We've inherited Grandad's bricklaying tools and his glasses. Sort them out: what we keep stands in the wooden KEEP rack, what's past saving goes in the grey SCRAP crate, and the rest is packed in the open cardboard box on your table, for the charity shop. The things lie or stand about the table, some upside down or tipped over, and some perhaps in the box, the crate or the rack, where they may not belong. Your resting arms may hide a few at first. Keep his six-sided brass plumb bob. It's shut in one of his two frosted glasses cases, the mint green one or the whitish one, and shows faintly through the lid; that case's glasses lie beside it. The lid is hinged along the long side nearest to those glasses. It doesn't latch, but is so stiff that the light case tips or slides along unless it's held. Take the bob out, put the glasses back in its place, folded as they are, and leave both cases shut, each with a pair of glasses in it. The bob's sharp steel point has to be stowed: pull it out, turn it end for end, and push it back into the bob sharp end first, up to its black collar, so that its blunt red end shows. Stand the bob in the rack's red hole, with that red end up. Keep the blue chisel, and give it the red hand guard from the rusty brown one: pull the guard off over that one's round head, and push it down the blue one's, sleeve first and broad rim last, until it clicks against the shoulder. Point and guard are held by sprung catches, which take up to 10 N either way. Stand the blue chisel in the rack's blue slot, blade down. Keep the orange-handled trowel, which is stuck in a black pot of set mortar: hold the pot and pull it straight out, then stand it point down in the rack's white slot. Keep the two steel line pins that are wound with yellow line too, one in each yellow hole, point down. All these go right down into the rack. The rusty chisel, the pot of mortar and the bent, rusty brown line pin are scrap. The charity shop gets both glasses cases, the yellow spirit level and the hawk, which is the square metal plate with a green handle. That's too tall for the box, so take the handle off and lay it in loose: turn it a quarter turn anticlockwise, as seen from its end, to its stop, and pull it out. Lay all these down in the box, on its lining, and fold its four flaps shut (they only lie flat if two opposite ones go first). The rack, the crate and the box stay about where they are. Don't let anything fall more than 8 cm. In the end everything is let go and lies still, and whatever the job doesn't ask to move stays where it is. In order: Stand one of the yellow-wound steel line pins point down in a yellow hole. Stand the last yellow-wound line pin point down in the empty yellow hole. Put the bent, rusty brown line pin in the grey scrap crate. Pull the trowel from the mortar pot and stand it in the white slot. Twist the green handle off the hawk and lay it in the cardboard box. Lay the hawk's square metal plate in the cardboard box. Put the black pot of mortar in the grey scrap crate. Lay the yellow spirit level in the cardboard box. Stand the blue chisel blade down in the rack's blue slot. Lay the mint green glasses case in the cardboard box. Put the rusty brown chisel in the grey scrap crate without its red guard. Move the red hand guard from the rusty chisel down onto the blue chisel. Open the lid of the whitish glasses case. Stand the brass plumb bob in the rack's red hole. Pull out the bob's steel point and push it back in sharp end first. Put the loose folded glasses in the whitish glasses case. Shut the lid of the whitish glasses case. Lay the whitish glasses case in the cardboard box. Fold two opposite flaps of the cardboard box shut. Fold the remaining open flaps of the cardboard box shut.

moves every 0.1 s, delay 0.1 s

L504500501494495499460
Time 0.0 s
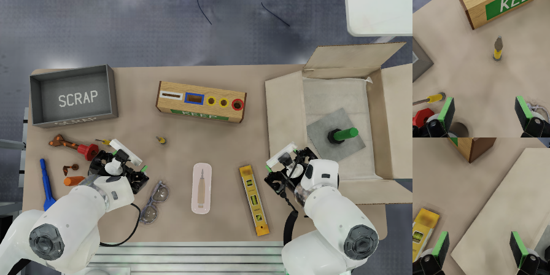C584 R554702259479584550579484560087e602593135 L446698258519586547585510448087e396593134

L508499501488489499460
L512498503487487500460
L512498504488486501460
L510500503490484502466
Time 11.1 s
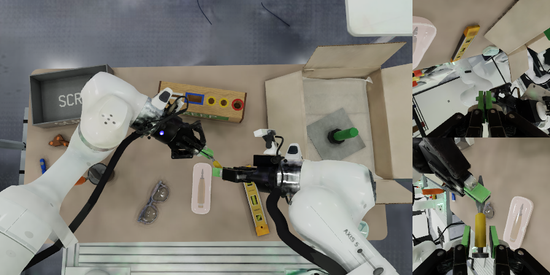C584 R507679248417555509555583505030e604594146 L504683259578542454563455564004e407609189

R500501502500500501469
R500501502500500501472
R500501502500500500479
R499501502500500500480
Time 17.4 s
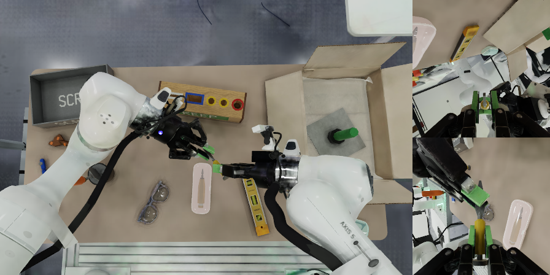C584 R506680251417555509555583505015e602594148 L501682260579542454561454564020e406608189

L491496504
L495498503
L494497504
L492496505
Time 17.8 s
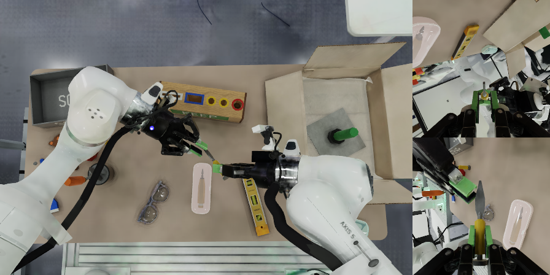C584 R506680251417555509555583505015e602594148 L498680262579542454562454564020e405608189

L493497504
L495498504
L494498504
L494497504
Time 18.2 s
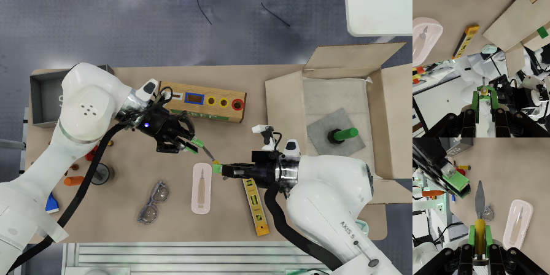C584 R506680251417555509555583505015e602594148 L496679263579542454562454564020e404608189

L496498503
L498500502
hold
hold
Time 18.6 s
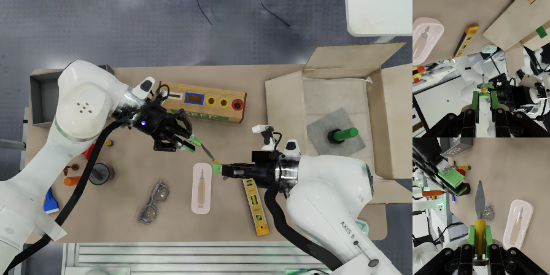C584 R506680251417555509555583505015e602594148 L494678264578542454562454564020e404609189

hold
hold
hold
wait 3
R499500508495503499490 L486502501499497504510
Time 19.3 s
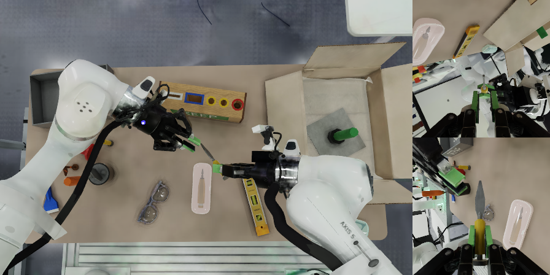C584 R506680251417555509555583505015e602594148 L494678264578542454562455564020e403608189

R499499515490506498490 L471505503498493507510
R498500519489505496490 L463505503498491507509
R498501518489505496490 L466505501498491507500
R499500518488505497490 L469506502498491508500
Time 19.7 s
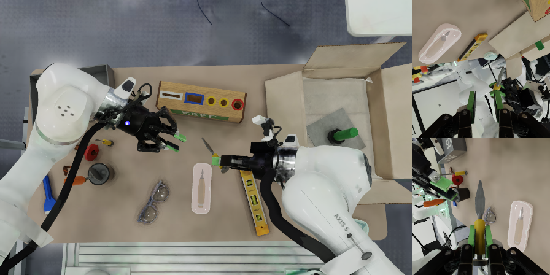C584 R506679257420559508558581487015e598595152 L481680266579548461558464573030e401605184

R499500518489505497490 L468505503498492507500
R499500518489505497490 L466505502498492507500
R498500518488506496490 L466507502498491507500
R499500517488505496490 L468505502499491508500
